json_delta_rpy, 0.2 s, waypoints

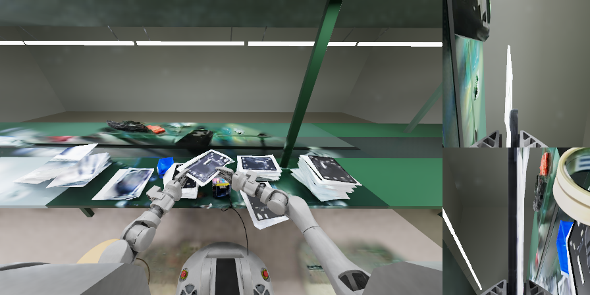R 435 41 205, 61 80 0, 1 0 -100, 11. L 419 209 205, 96 -29 1, -1 0 100, 11. Base. Camera -119 25 672, 87 0 -50, 0 -100 0

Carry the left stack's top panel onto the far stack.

{"right": {"position": {"x": -3.2, "y": -9.1, "z": -0.2}, "rotation": {"roll": 0.1, "pitch": -0.1, "yaw": -0.6}, "grip": 0.00}, "left": {"position": {"x": -1.6, "y": -9.1, "z": -0.3}, "rotation": {"roll": -0.1, "pitch": -0.1, "yaw": -0.8}, "grip": 0.00}, "base": {"forward": -0.1, "left": 0.1, "turn_left": 0.0}}
